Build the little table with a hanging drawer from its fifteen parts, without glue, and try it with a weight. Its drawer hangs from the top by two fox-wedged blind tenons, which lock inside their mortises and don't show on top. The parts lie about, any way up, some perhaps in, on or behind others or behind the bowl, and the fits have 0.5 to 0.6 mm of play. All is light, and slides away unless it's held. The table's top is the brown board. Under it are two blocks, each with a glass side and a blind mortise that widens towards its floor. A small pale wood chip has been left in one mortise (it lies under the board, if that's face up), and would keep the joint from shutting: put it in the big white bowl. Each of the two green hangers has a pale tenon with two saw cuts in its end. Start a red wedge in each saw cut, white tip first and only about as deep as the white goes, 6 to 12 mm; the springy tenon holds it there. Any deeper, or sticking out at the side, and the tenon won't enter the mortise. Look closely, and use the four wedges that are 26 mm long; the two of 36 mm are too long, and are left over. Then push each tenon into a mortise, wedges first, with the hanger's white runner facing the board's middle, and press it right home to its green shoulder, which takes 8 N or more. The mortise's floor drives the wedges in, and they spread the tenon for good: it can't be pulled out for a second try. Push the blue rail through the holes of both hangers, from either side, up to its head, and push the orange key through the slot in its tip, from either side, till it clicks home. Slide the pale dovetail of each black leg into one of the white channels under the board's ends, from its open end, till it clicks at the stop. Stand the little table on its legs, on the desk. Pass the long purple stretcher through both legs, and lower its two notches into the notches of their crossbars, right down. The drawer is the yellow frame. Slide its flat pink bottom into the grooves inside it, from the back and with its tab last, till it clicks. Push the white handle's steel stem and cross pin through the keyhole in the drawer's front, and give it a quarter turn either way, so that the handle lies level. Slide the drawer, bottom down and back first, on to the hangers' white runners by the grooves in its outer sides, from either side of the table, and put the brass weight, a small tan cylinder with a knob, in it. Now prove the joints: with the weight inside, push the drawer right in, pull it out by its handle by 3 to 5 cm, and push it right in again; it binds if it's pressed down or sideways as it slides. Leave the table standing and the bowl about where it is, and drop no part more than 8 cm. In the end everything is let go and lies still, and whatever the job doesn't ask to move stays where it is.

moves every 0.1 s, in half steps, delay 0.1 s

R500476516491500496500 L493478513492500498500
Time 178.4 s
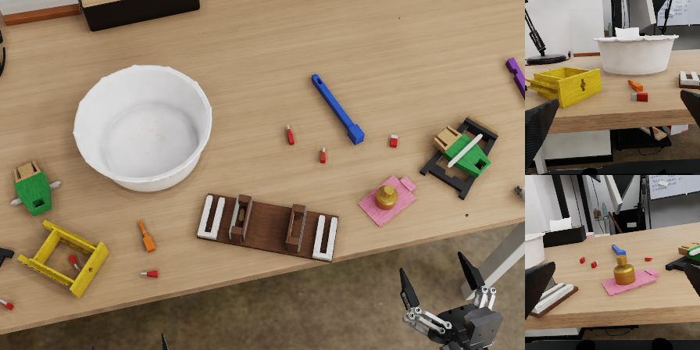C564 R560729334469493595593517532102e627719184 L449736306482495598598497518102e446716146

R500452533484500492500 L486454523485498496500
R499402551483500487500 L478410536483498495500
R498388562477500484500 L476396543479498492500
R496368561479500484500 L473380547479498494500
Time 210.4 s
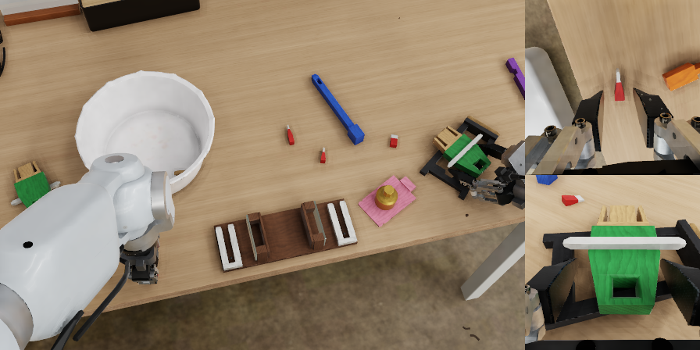C564 R584749386443549566573494568064e658675258 L455750331499600499496501600022e436617264

R500490508502500501460 L502500501500500500484
R498490508502500501460 L502500501500500500494
R498490508502500501460 L502500501500500500494
R498490508502500501460 L502500501500500500494
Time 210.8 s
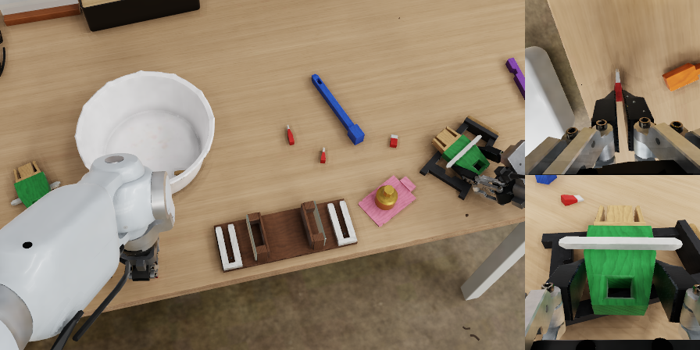C564 R584748386443549566573494568052e658675258 L455750331499600499495501600007e436617264

R498492506
R499496504
R499498502
hold
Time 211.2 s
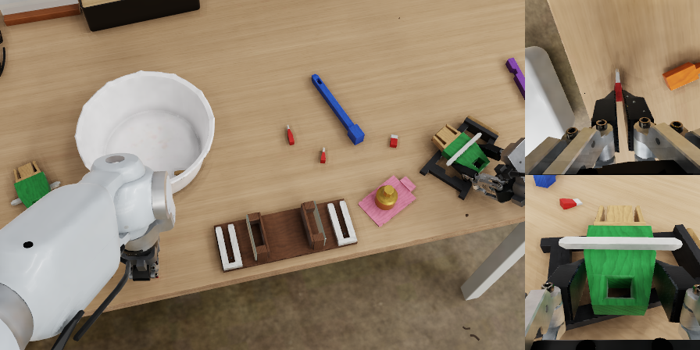C564 R584748386443548566573494568052e658675258 L455750331499600499495501600007e436617263

hold
R498468499 L502470501501498498494
R495440497 L504438501501496498494
R464438466511506499490 L523430514506472485494
R433458433519512499490 L544442522509450473494
R398492392518510501490 L548456521508444469494
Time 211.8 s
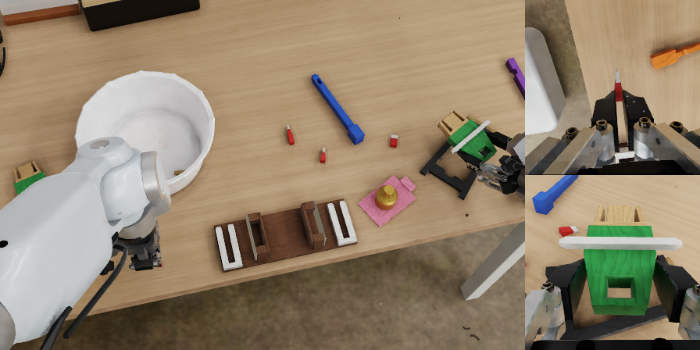C564 R582736385448544573577488563052e660671255 L458740333507600502480500598007e433613259

R398506384516512500490 L554460523510442470494
R398506384516512500490 L555462521510442470494
R400502387516512500490 L558462517509444467494
R392502391516512500490 L558462517509444467494
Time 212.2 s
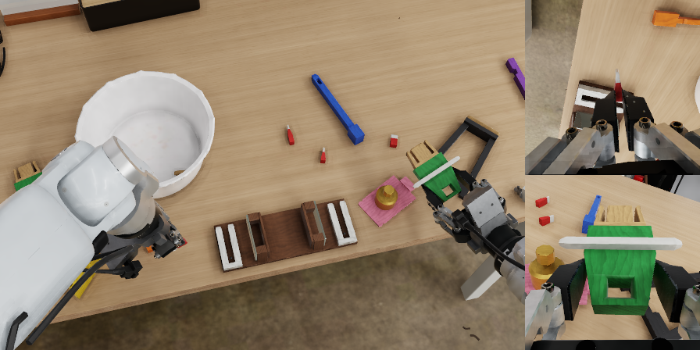C564 R565733367458531585584477549052e660672252 L469731339525595517439502579007e423615252

R393502395518512501490 L556462517508444469494e477496469
R388500408518514501490e442638518 L558462515508444469494e488486474
R387504420518516501490e416662513 L549464517509444473494
R382498436520518503490 L552466514508444471493
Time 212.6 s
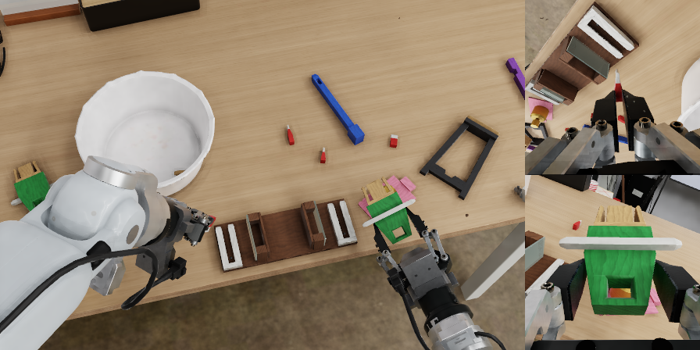C564 R544729350469515594588468534052e650693257 L480723344535586537412516545008e417617246

R383504448521518499490 L557464513508446469493
R383504459521518499490 L549470509507454473493
R386508464519518497490e346624465 L544476505506460479493
R400508470518514496490e361602445 L534482505504470485494
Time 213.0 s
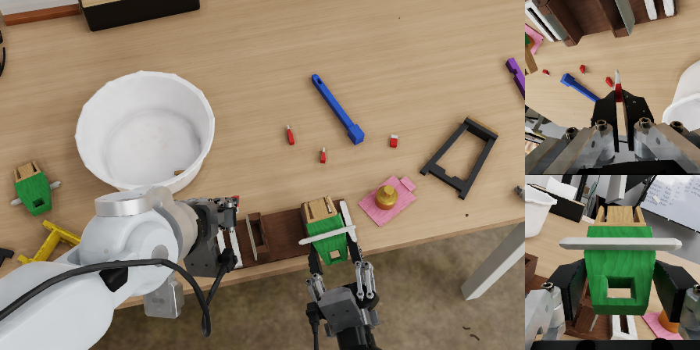C564 R519724341483496598592463515052e623722260 L490715349533576556406534510008e414618243

R424518474513516499490 L529488499503480488494
R447516482509514496490 L515496500502490494493
R453514483507508498490e431534455 L510500494
R477508492e465522460
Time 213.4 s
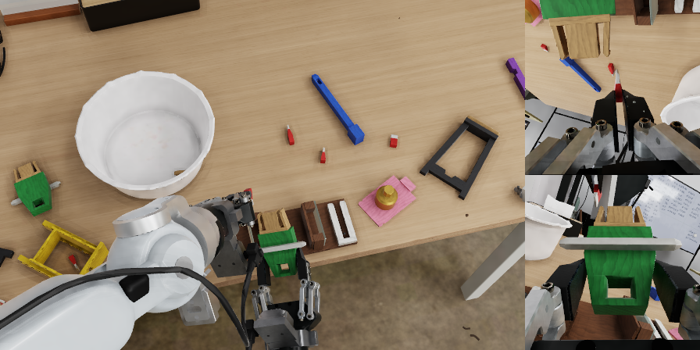C564 R504723336492485598592462502052e600736253 L494713350531572562408540499008e415619245

R499522496
R505514497
R503512495
R503512495
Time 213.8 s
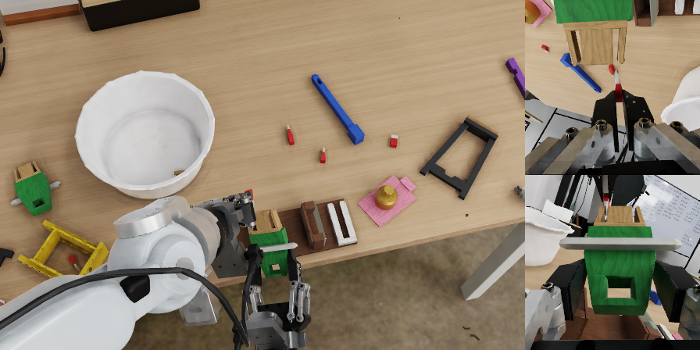C564 R502724336493484598592462500052e596738250 L494713349531572562408540499008e415619245

R503512495
R503508497
R502504499
hold
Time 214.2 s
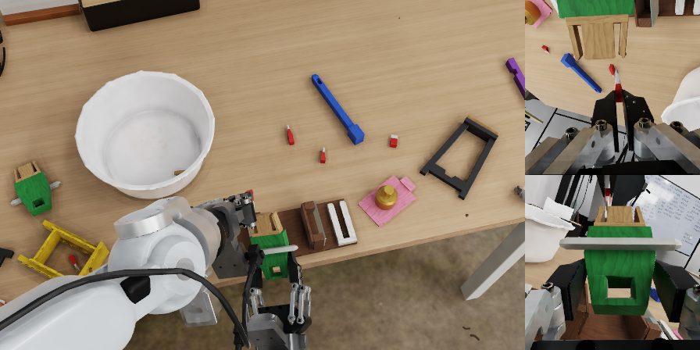C564 R502725336493484599592462500052e596739249 L494713349531572562408540499008e415619245

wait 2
L500506494502502501493
L502510486506504502494
L504512485
L505512489
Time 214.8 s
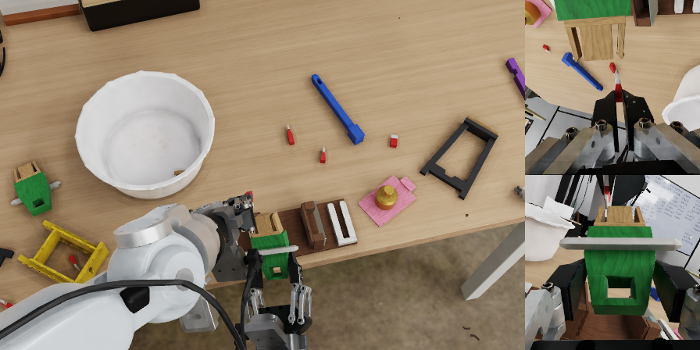C564 R502725336493485599592462501052e597739249 L495714348531571563408539501008e414619244

L502506494
L501506496
L501506496
L501506496
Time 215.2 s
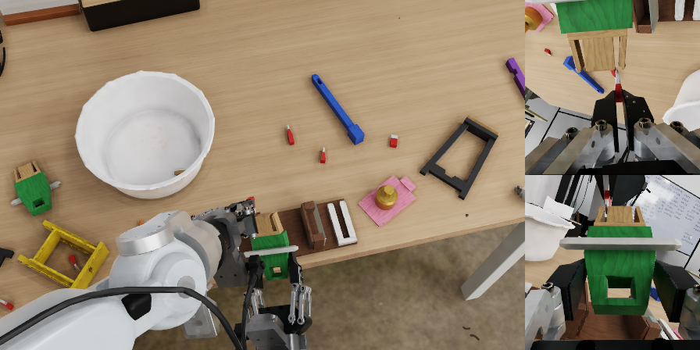C564 R502725336493485599592462501052e597739249 L495715347531571563408539501008e414620244

L502508492
L503510488
L501510490
L503510490
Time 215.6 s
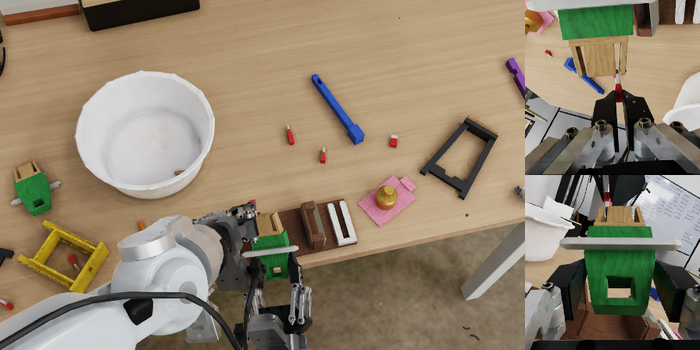C564 R502725336493485599592462500052e597739249 L495715346531571563408539501008e414620244

L502508494
L502508494
L502508494
L502508494
L502508494
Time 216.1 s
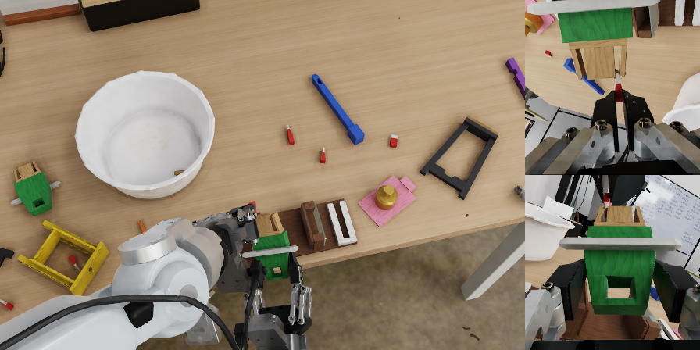C564 R502725335493485599592462500052e597739249 L496716345531570564408539501008e413620243

L501504496
hold
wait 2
L500500500500500500514
L500500500500500500513
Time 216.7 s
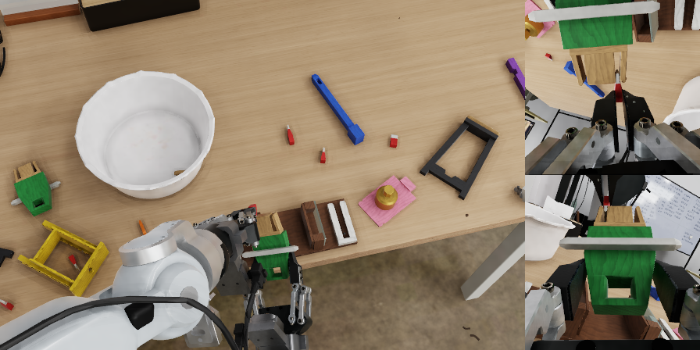C564 R502725335493485599592462501052e597739249 L496716345531571563408539502008e413620244

L499500502500500500510
hold
hold
hold
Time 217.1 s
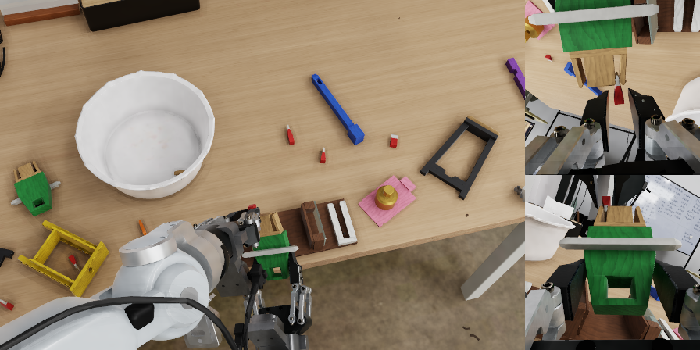C564 R502725335493485599592462501052e597739249 L496717344531571563408539502019e413620243

hold
L490480497
L484460492
L482454491
L488462491
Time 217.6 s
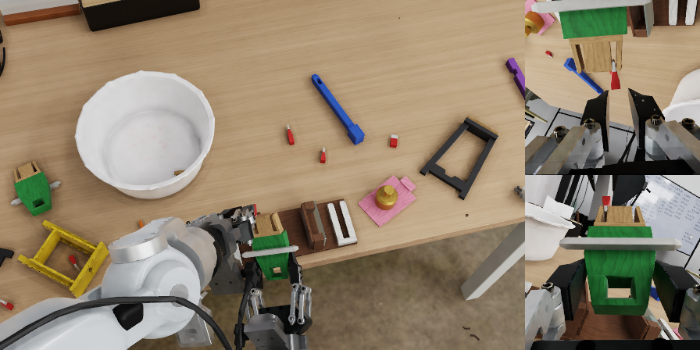C564 R502725335493485599592462501052e597739249 L493712344531571563408539501019e412619240

L494480492
L499492498
hold
hold
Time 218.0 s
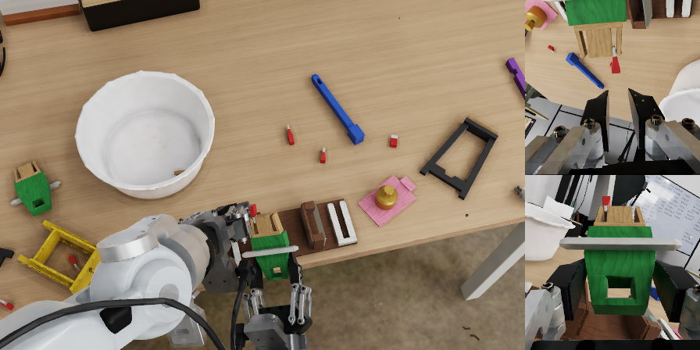C564 R502725335493485599592462501052e597739249 L492708343531571563408539502019e411617237

hold
L470512494495494505500
L440524490490490508500
L406536488487486511500
L383544488484482514500
L377546486482480514500e479520478
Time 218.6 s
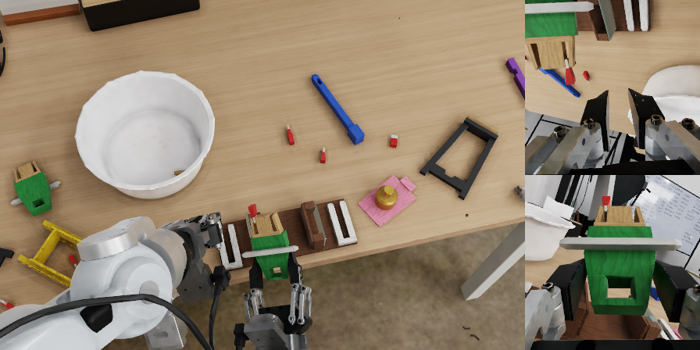C564 R502725335493485599592462501052e597739249 L479714340522578559406533492019e409618234

L377546488482480514500e480524482
L379546489482482514500
L377548486479482515500
L377548486479482515500
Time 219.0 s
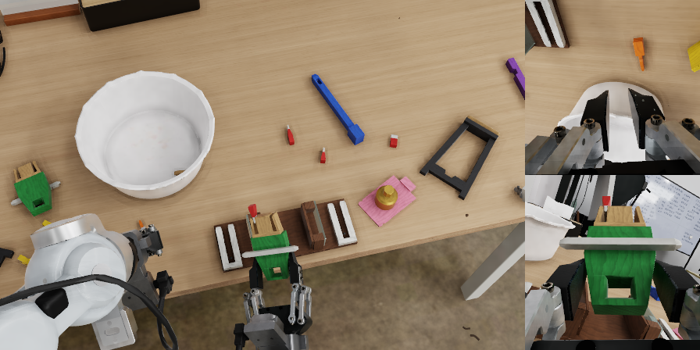C564 R502725335493485599592462501052e597739249 L454724337506587549405520476019e406621231

L379546487479482515500e494520507
L395540489482484514500e495522511
L411534493485488510500
L433524495490492508500
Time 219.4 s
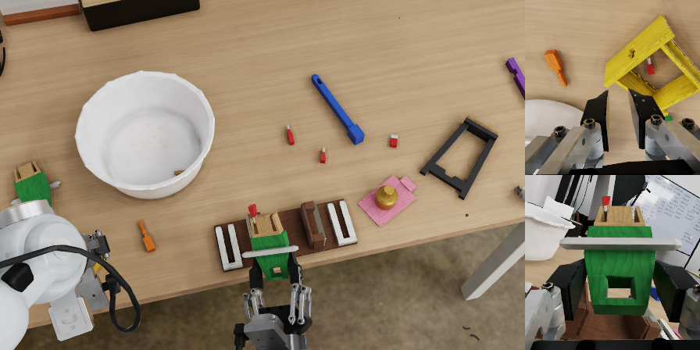C564 R502725335493485599592462501052e597739249 L432733333492593536407506464019e406623233

L448520494492492506500
L474512497495496505500
L490504499
hold
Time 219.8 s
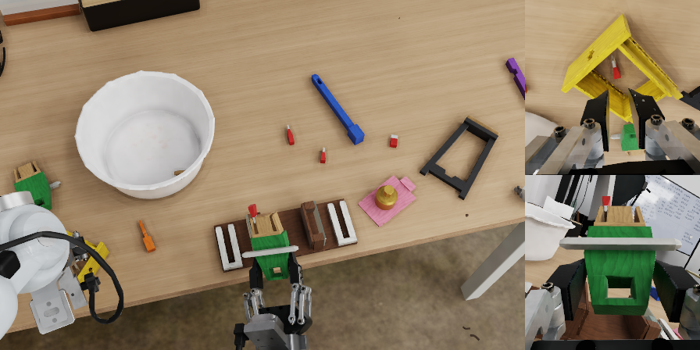C564 R502725335493485599592462501052e597739249 L423736333488594531408501460019e406624235

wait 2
L497510503498488499500
L498518508497478497500
L499522510497476497500
L497520510496476499500
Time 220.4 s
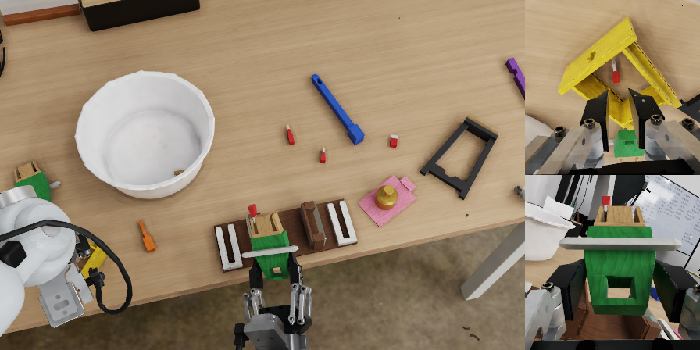C564 R502725335493485599592462501052e597739249 L423738333486595528413501451019e408625238

L495528511498488499500
L492536514
L491540512
L493538511
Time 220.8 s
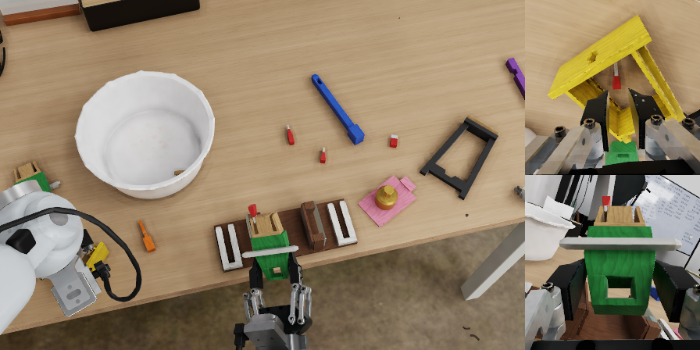C564 R502725335493485599592462501052e597739249 L422744335484595526417501444019e410627243

L494530509
L495522505
L497512503
L497506503
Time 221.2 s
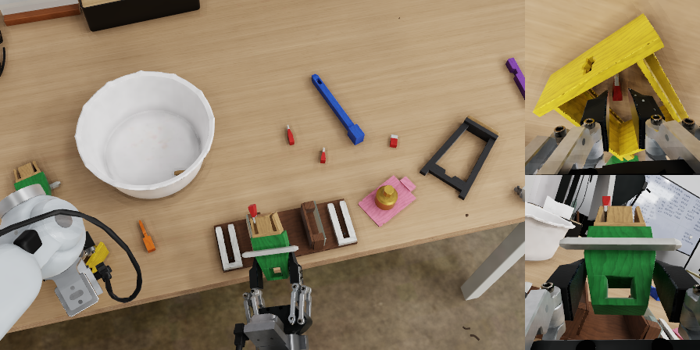C564 R502725335493485599592462501052e597739249 L422750336484595525417501444019e410630245

L499504504500500500481
L499502502500500500481
L500500500500500500490
L500500500500500500494
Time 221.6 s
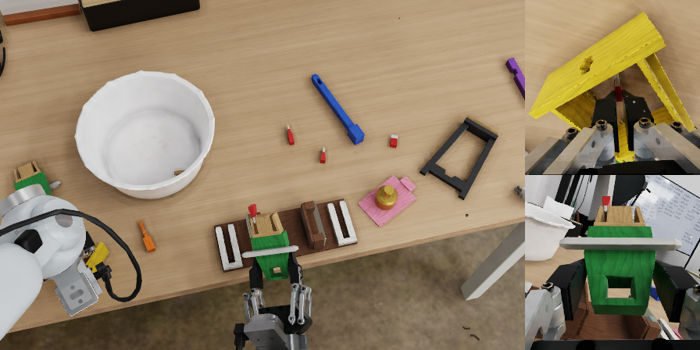C564 R502725335493485599592462501052e597739249 L421750337484595525417501444007e410630245

L502500501500500500494
L500500500500500500494
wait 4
R499498496494494515490 L503472497
R501496490490486530490 L505444495
R505496483485482548490e532506449 L507422496
R506496479481478557490e538506435 L508418494
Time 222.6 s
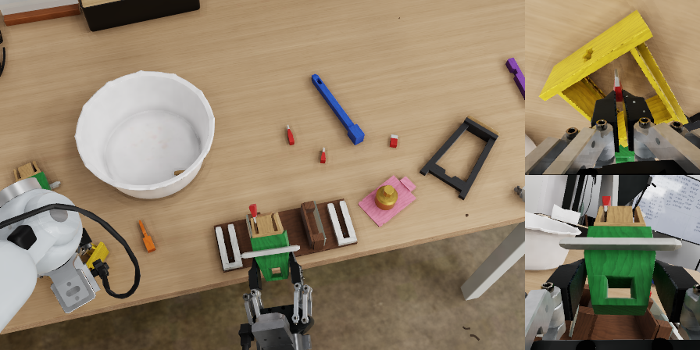C564 R502724335488488599597477509052e600738247 L421743336484596525417501444007e410627243

R511496476480478561490 L532428502506504491494
R510494478482478561490 L558438509510510484494
R506494477480476561490 L594456519515518473494e476514467
R506492477480476561490 L619466527520522464494e472532472
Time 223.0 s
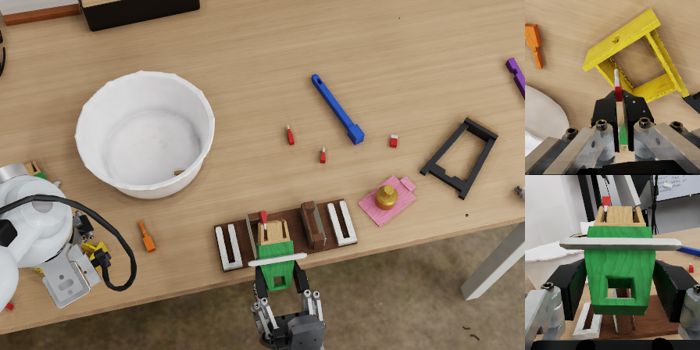C564 R502723330475493597593524526052e608738238 L430730337493595530415511448007e408623237

R508488479482478561490 L630476526521522460494
R505490481482478559490e546484469 L627476527520522462494
R504492486482476559490e542484468 L626476525520524462494
R504494493482478561490 L626476525520524462494
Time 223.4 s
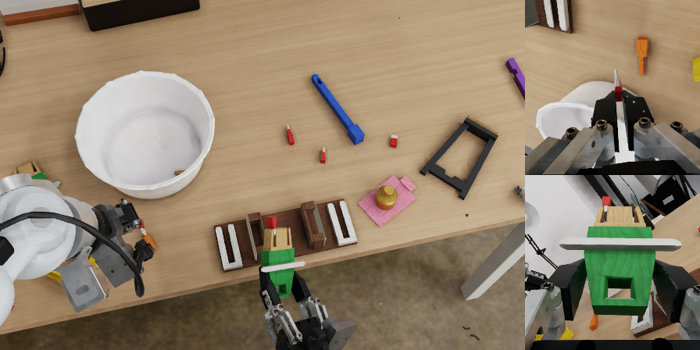C564 R502720326461491592566567535052e618734234 L456724343526586543416542467007e404630233

R502490501482478559490 L622478524518522463494
R495490503483476558490e516494477 L620478523518522463494e497554520
R493484513485478558490e495508455 L602480523517520467494e498554522
R500494515480480559490 L586484521514516471494
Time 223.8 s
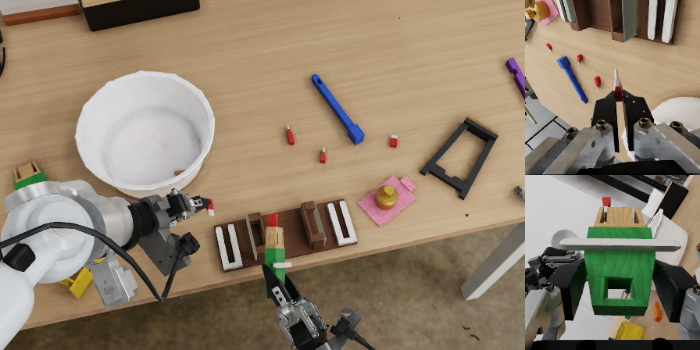C564 R500717326450483585521592532052e623732232 L482718349555569548427567488007e403637236

R498496516480480559490 L564488517511510480494
R493496517480480559490e456524447 L548492513508508486494
R492498514481480557490e449526449 L525494507504504493494
R500502516481482557490 L505500503
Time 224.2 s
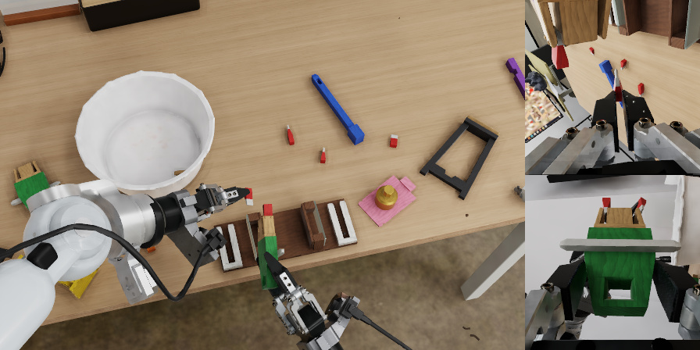C564 R498714328446470578473595518052e618735224 L495716351567557548436577499007e404643240

R498502516483482547490
R496504514485484540490
R497500510490490530490
R496498509494494523490
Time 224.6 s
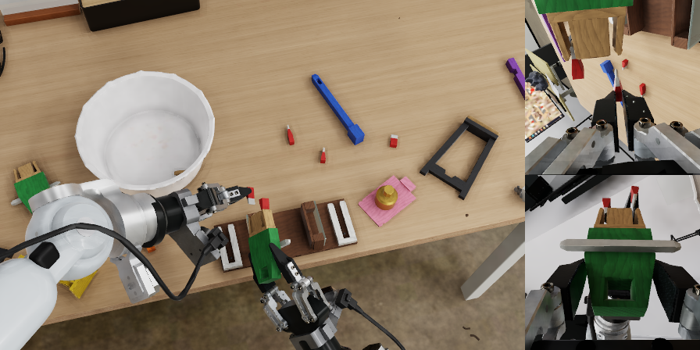C564 R497713330448461576441581502052e611738221 L495716352567556548436577499007e404643241

R498496508496496514490
R498498506
R499498504
R499498504
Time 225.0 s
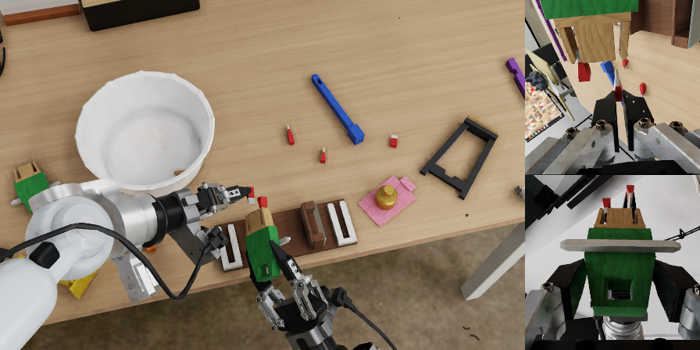C564 R497713331449459575435576498052e609739221 L495715352567556548436577499007e404643240

R499496504
R499496502
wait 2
L499500489502502501494
L498500477504504501494
L501500480
L503500488
L503498495
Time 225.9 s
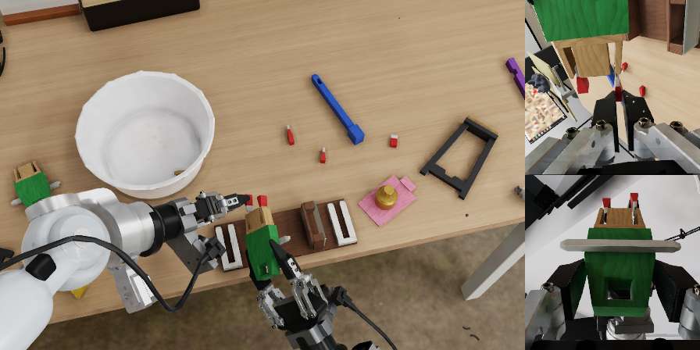C564 R497713331449458575435576498052e609739221 L494716349568556548436577501007e403644238

L501500496
L501500496
L500500494
L500500492
